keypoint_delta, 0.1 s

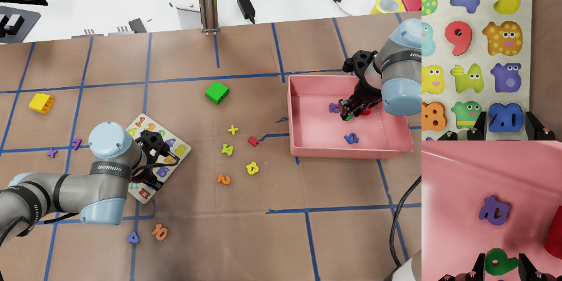R 383 761 414, -4 100 -4, 97 4 25, 37. L -230 788 220, 0 100 0, 80 0 -60, 44. Camera 808, -6 91 41, 100 6 0

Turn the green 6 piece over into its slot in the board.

R454438513501489469430490438 L501476499509499498497500509
